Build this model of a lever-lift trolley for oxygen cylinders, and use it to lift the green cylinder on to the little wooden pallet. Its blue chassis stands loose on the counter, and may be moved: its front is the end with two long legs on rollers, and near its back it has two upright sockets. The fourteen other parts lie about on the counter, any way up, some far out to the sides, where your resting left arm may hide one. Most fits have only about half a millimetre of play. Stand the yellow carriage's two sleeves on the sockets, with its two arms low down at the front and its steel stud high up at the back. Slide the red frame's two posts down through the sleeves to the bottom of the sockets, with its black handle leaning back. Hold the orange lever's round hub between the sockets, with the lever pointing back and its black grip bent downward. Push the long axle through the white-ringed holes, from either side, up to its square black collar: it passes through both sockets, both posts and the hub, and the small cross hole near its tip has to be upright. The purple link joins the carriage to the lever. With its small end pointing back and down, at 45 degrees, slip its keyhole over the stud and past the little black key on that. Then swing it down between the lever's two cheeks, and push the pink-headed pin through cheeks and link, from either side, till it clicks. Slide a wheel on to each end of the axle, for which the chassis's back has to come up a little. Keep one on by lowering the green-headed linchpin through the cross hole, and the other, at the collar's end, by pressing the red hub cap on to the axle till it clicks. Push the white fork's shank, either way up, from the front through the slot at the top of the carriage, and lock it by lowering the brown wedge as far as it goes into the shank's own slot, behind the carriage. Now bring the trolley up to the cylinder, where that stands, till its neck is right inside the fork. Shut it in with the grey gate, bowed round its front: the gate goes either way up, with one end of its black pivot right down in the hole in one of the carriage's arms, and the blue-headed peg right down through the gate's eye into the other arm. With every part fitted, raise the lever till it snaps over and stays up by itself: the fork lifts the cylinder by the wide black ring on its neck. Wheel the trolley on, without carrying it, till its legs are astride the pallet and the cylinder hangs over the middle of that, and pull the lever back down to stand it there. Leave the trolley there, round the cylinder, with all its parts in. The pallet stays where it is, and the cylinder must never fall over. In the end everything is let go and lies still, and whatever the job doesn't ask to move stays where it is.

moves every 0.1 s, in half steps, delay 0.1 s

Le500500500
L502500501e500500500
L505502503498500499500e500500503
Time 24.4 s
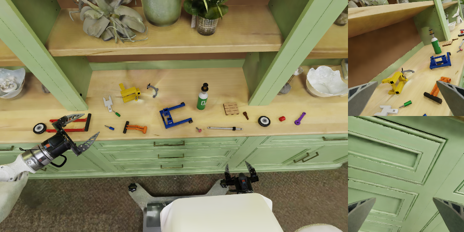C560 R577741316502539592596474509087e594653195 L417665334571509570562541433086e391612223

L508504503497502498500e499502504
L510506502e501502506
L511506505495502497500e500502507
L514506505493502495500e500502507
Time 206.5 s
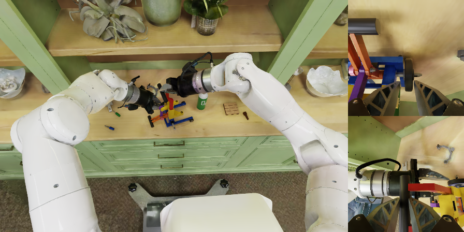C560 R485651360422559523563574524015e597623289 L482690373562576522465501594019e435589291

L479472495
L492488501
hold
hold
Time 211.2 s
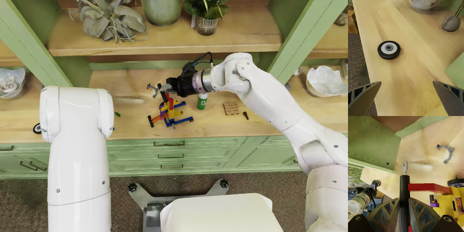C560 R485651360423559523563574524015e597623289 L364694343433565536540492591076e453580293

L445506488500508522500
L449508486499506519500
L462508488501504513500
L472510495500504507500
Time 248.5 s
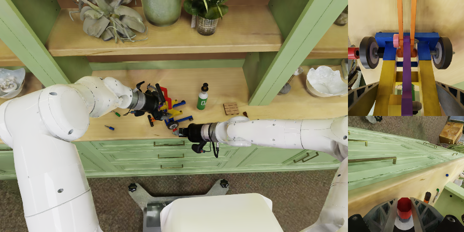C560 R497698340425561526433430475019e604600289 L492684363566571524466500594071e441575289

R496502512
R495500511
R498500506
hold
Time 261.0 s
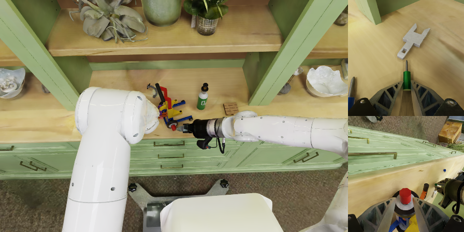C560 R502693343425561526434429475028e608597286 L430704365445570544562500578010e469580294

L500502497500498500491
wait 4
R492488501494510508500 L501470498
R484476501489520516500 L502440497498500499491
R487480498491514513500 L501444506
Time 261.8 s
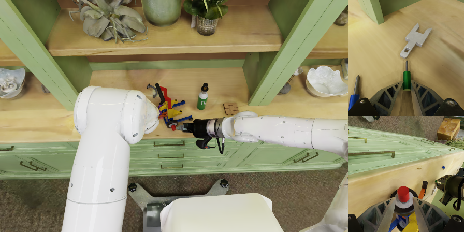C560 R501691343424559528435426481028e609597285 L430701364445571543562501579010e469578293

R485482497488514514500 L517452497500494486491
R482476502485522519500 L533452481495486472491
R480474498484524520500 L536444491498482467491
R481476496484524520500 L536458494498484467491
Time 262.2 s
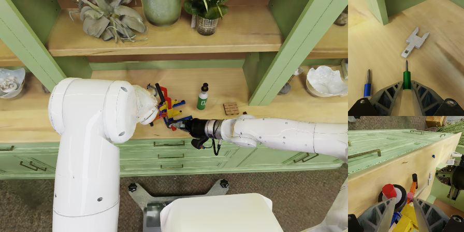C560 R498686343422552534444417499028e611599284 L436690361454580537555493583010e464566288

R480480498482524522500 L536470494497484466491
R480484498482524522500 L537470499497482466491
R480484498485524521500 L537470506498482467491e468478483
R478484497484524523500 L536470508498484467491e471484485
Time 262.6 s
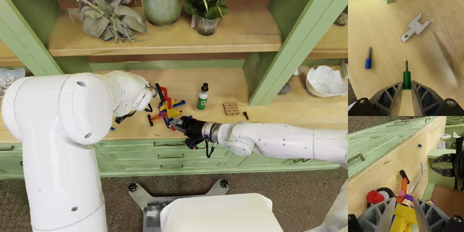C560 R495683344422546542457411516027e612603283 L443687359469590530543486589010e457560284

R478488497482524522500 L533472508497484469491
R478488497484524520500 L534474511497482469491
R476488496482524522500e497538498 L537478514497482466491
R476490496482524522500e495542497 L534478514497484466491
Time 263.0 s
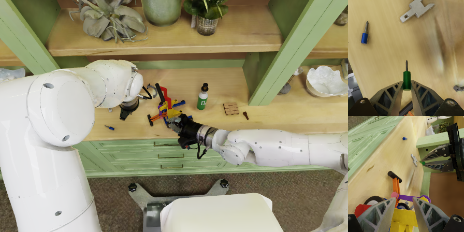C560 R490680344424539552478409536027e611609283 L452682360490597523526480594010e449559282

R478492497484524523500 L534482514497484466491
R476492496484524523500 L537484514497482466491
R478496497482524522500 L536486515496482468491
R476494496482524522500 L535486517496484468491
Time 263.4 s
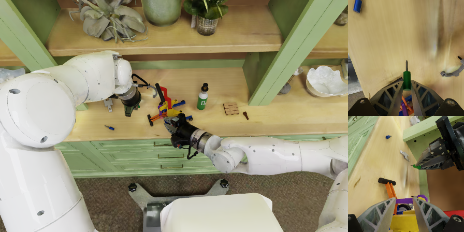C560 R487678345428535561497412547027e609616282 L459679362509598520511479597010e442561282

R478494497482524522500 L533488518497484466491
R476496496482524522500 L532488520497482466491
R477496498484524520500 L534490521496482468491e480528508
R476498496482524522500 L536492522496484468491e483532510
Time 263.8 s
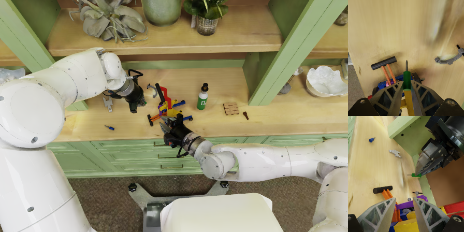C560 R483677345436532570522421557027e604626283 L468676366533592519492482598010e435568283

R478498497484524523500 L533494526496484468491
R480500498482524522500 L532496527494482467491
R480504501482526522500 L532498532496482468491
R480502501484526520500e458564480 L532500534496484468491
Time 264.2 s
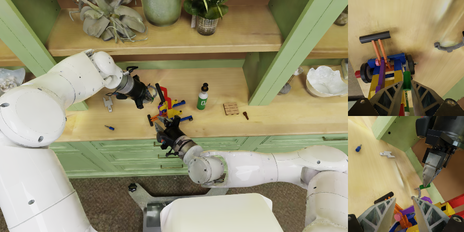C560 R479677345445531577545433559027e597636281 L476675371551583521477490597010e432576286

R480506498482526522500 L536508540494484467491
R483506500482526522500 L536516547496482468491
R483510500482526522500 L530538533498490479491
R482510502482526522500 L528552519499496492491
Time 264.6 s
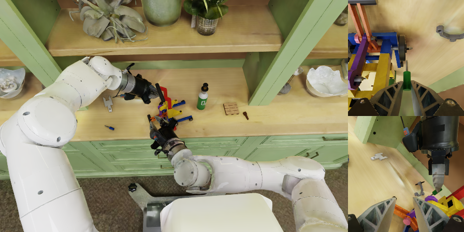C560 R476677345453533582562446557027e589646278 L482677378565572525466498594010e432587289

R488508499489514512500 L517536507
R490508500489514512500 L507510505
R491510503485522519500 L498496506
R481512499482526522500
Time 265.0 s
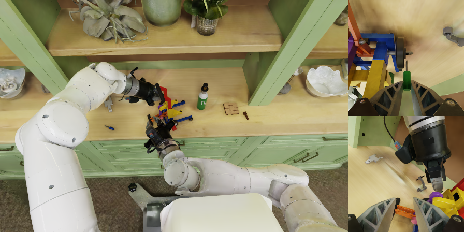C560 R473678345460536585575459552027e581654274 L485683380566571525465500594010e434593291

R483516500481526521500
R481520499481526521500
R484520501482526522500
R483524500482524519500
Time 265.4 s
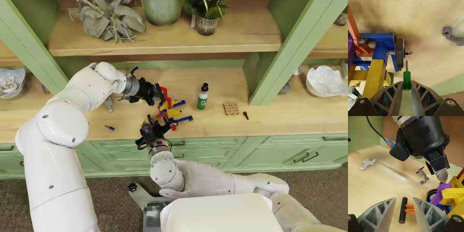C560 R469681345470541586588478541027e569660268 L485683380566571525465500594010e434593291

R487524501484522516500
R490518500489516512500
R494518498492512509500
R496516499492512509500e469512471
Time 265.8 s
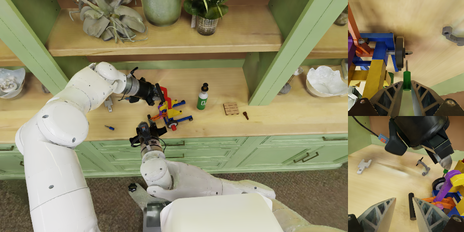C560 R466684345476546586595492530027e559663264 L485683380566571525465500594010e434593291

R493516500492512509500e466512469
R494518498489512509500
R496516499492510509500
R498510499495506504500
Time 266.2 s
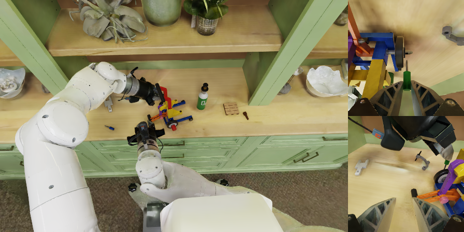C560 R465687345480549585597501522027e554665259 L485683380566571525465500594010e434593291

R501506498
hold
hold
hold
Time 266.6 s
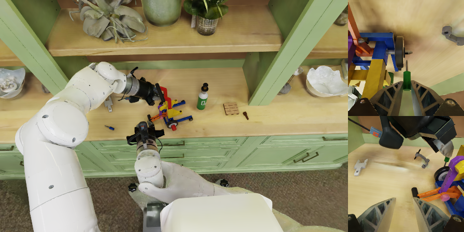C560 R465687345481550585598501522027e553665259 L485683380566571525465500594010e434593291

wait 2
L501506498
L500512497
L500514497
L498514496
L500508497
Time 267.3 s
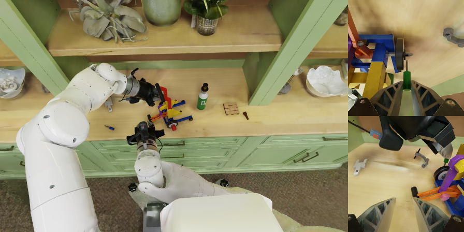C560 R465687345481550584598501521027e553665259 L485684380566571525465499594010e434594291

L498506499
L500504497
L498504499
L498504499
hold
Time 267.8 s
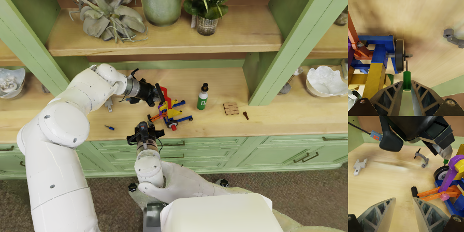C560 R465687345481550584598501521027e552665259 L485684380566571525465499594010e434594291

L500504497
L500504497
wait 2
L500506497499502502491
L500510497
L500512500
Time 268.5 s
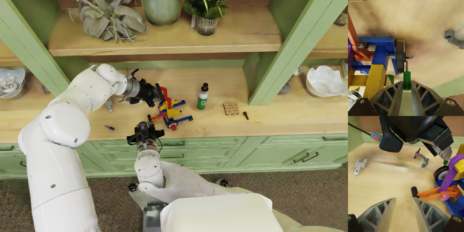C560 R465687345481550584598501521027e552665259 L485685380566571524466499594010e435595291

L498514499
L500514497
L500512500
L500508500
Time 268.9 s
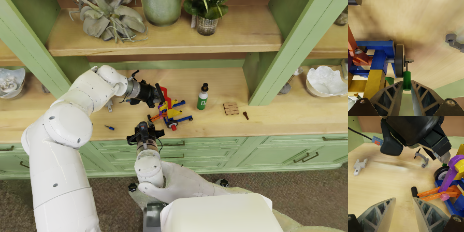C560 R465687345481550584598501521027e552665259 L485688380566571524466499594010e435596291

L500504500
hold
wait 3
L501500498500502500514
L501500498500500500509
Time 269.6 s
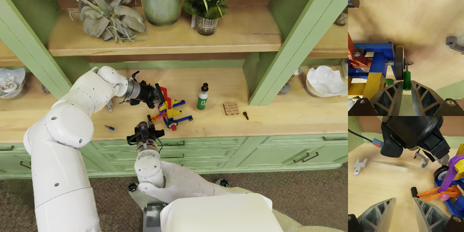C560 R465687345481550584598501521027e552665259 L485688380566571524466499594012e435597292

L500500500500500500506
hold
L498498503
hold
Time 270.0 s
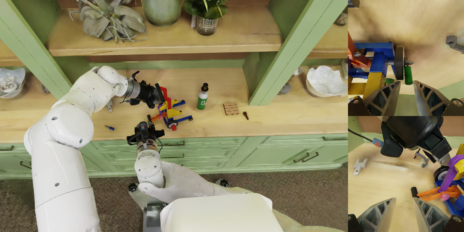C560 R465687345481550584598501521027e552665259 L485688380566571524466499594019e435597292

L491490496
L483482493
L470468491
L462464488
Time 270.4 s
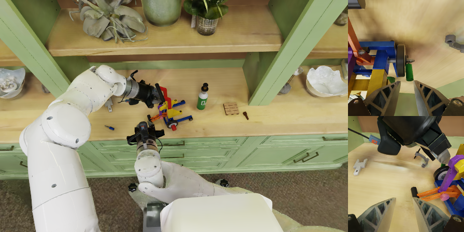C560 R465687345481550584598501521027e552665259 L483685378566571524467500594019e433595291

L470478494
L485494497
L495504497
L493502500
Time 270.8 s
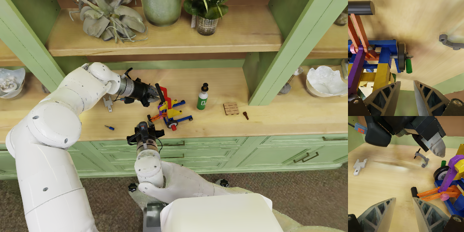C560 R465687345481550584598501521027e552665259 L480682377566571524467500594019e431592289

L493502500
L493502500
L493502500
L493502500
L494502498
L494502498
L493502500
L492504501
L492504501
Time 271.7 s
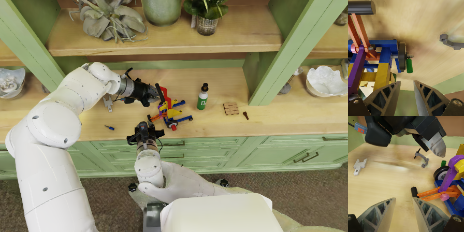C560 R465687345481550584598501521027e552665259 L480681378566571524466500594019e431592289

L493504500
L495504497
L495504497
L496502499
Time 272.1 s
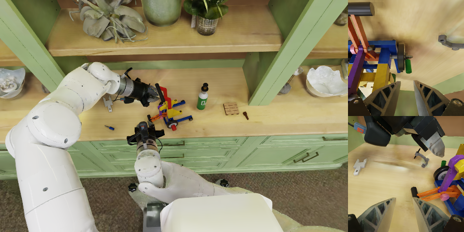C560 R465687345481550584598501521027e552665259 L480682377566571524467500594019e431592289

L494502501
L494502501
L496502499
L496502499
R524498500495496511500 L481506496507506515539
R549494500488490521500 L466510493512514525539
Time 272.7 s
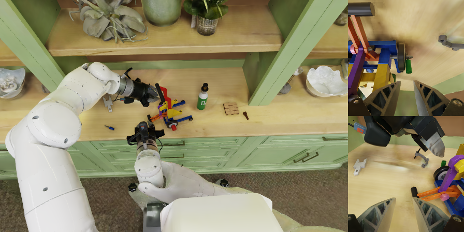C560 R465688344478551583597504523027e557665258 L479683377564573524468497595032e431590289

R568488504486490524500 L462504495514518529526
R568482501486488527500 L462506495513516531507
R568484501486488527500 L463506494513516531500
R574484503484490526500 L463506494513518531500
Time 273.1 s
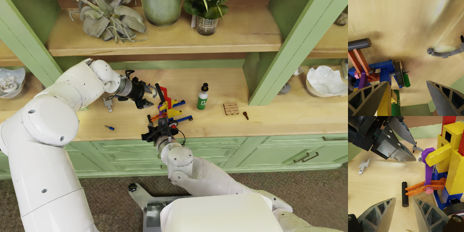C560 R477686344463555575593522530027e573665256 L472684376552582524480484597057e433585289

R571484503484490526500 L462506495513518531500
R573482504486490527500e586480465 L462506495513516531500
R574486503486488524500e580476463 L461506493513516531500
R575488504486490524500 L461506493513518531500
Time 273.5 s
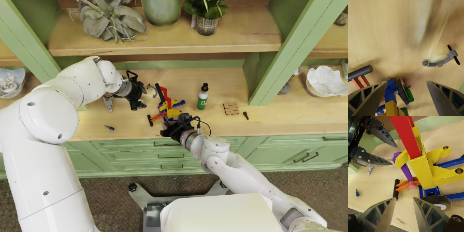C560 R491684343443554562582546535027e593661249 L464686375534590528500471596057e436577288

R576486507486490524500 L461506493514518529500
R574490505486490524500 L461506493514516529500
R550496508491496513500 L462506491513516531500e537464496
R523504506 L461506493513518531500e543468498
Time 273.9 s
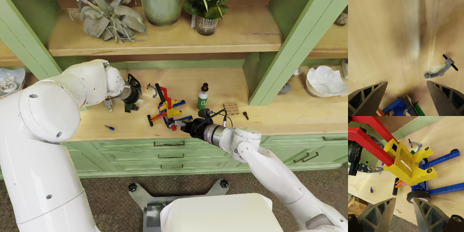C560 R504682344431550553571561534027e605655245 L457687374519592534519463591057e441570286

L460506491512518532500
L458506490513516531500
L461506493513516531500
L460506491513516531500
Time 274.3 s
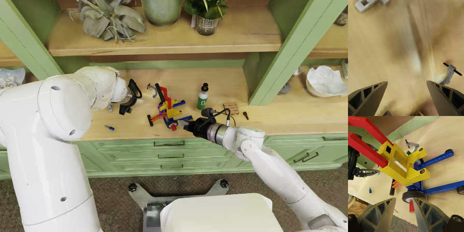C560 R504682344431550553571562534027e606655245 L450689373505591540536461585057e447566286

L461506493513518531500
L460506491513518531500
L460506491513516531500
L461506493511516530500
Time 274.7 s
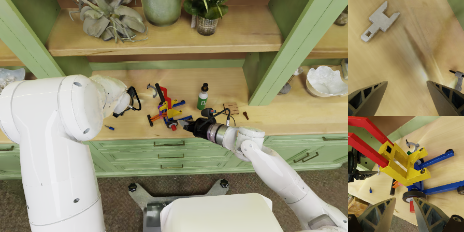C560 R504682344431550553571562534027e606655245 L442690372489585551557463574057e454564286

L461506493511518530500
L461510490513516531500
L461514485511516530500
L463514486511518530500
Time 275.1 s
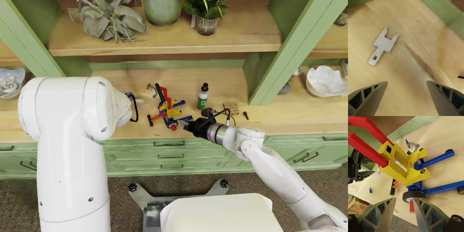C560 R504682344431550553571562534027e606655245 L435691372479576561572471562057e461566288

L458510490510516531500e537528514
L462514488510516531500e536534515
L461512493513518531500
L462516488509518528500
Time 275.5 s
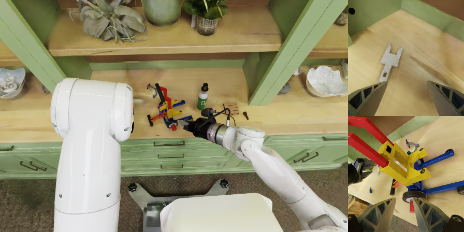C560 R504682344431550553571562534027e606655245 L428693371471564571585482550057e466572291

L461516490509516528500
L465514495509514526500
L473514493505510518500
L481508503504506512500
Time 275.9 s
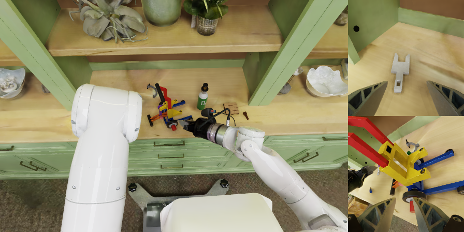C560 R504682344431550553571562534027e606655245 L421695370468554578591495541057e467580294

L486506510503504507500
L488506511501502506500
L486504510503502507500
L487504508504502505500
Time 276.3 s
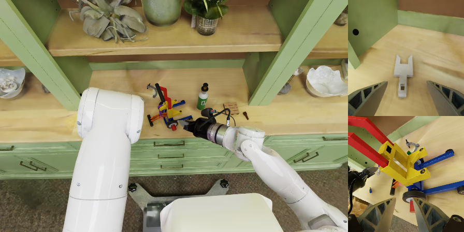C560 R504682344431550553571562534027e606655245 L420696372468552579592498539057e467583295

L488508506502502504500
L485504507
L491502503
L492498501
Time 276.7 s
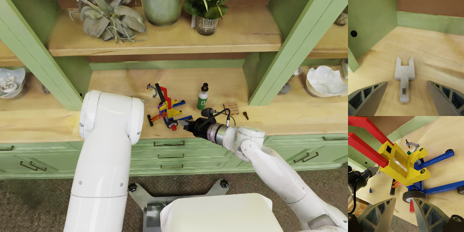C560 R504682344431550553571562534027e606655245 L418698374468550580593499538057e466586295

L494498501
L494498501
L494498498
L494498498
L494498498
L494498498
L494498498
hold
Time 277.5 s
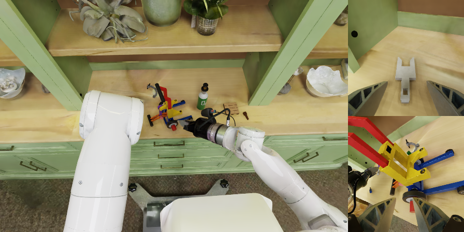C560 R504682344431550553571562534027e606655245 L418698373467550580593499538057e466587295

hold
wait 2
L494510515
L489518526
L489520526
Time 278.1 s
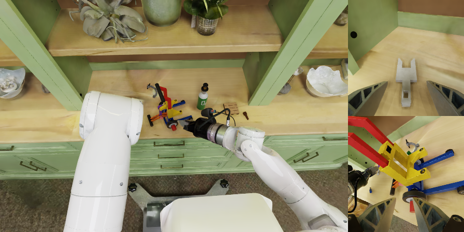C560 R504682344431550553571562534027e606655245 L417699376468550581593499538057e466588296

L494512513
L495510511
L494512513
L494510513
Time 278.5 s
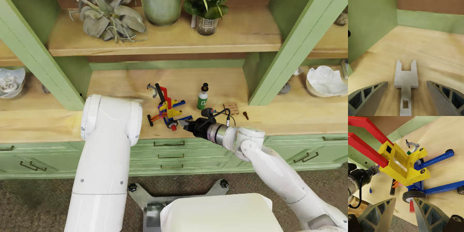C560 R504682344431550553571562534027e606655245 L415701379468550581593499538057e465591296

L495510511
L494508508
L495508507
L496508509
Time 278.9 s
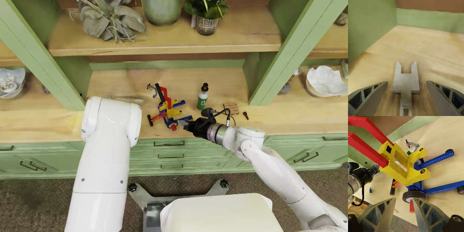C560 R504682344431550553571562534027e606655245 L415702381468550581593499538057e464593297

L496510509
L497506505499502502460
L497504500499500502460
L500502500500500500460
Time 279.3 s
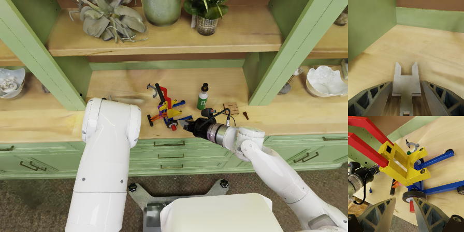C560 R504682344431550553571562534027e606655245 L414703382468550581593500537041e464595297

L502502501500500500464
L502502501500500500464
L500502500500500500464
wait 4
R515498506509490494492 L501472498
R529496511519480487492 L502442497
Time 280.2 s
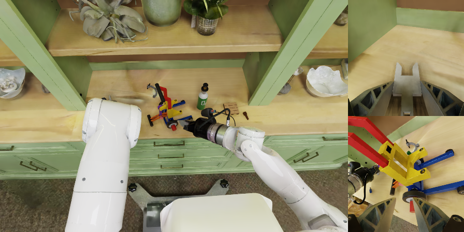C560 R504682344430550552570561536026e606654245 L414703382468550580593500537038e464594297

R527498514514486490500 L502446504
R524496512513486492500 L516470480501490488490
R529496511518478488500 L531486448496482478490
R525498513514486490500 L534490465498488482490
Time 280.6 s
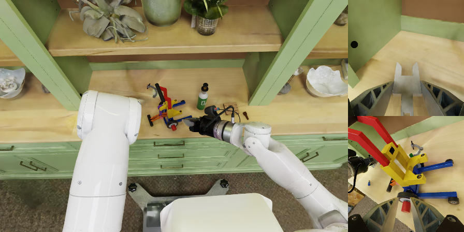C560 R509681345427549548569551552020e612649247 L414695378466552578591496542038e465586295

R524498512513488492500 L537494467500488483490
R523496509517482490500 L546500452498484479490
R527498514514486490500 L547500457498486482490e511466488
R524496514514486490500 L546496459498486482490e512466486
